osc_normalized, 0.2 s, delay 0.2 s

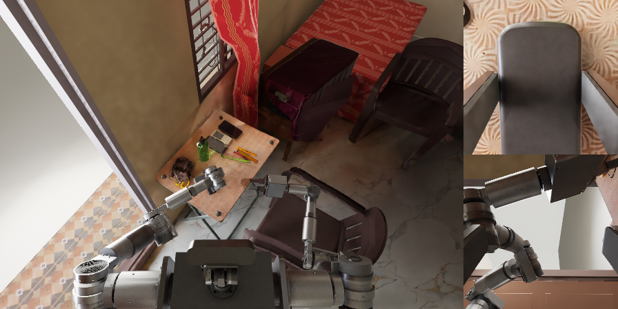R 498 -122 176, 12 99 0, 0 0 -100, 65. L 593 106 18, 29 13 -95, 43 -90 1, 45. Camera -117 -25 1389, 54 0 -84, -1 -100 0

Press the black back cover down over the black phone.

[0.000, 0.000, 0.000, 0.000, 0.000, 0.000, -0.61, -0.003, -0.007, 0.000, -0.005, 0.000, -0.001, -0.43]
